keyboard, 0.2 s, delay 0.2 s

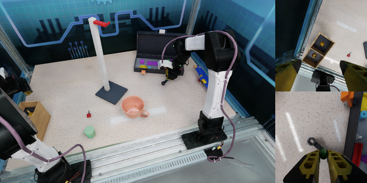R 181 641 681, -36 93 4, 0 -5 100, 16. L -476 466 373, -16 97 20, 80 0 60, 93. Camera 694, 0 75 66, 100 0 0

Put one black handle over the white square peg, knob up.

R> f1 s1 x16
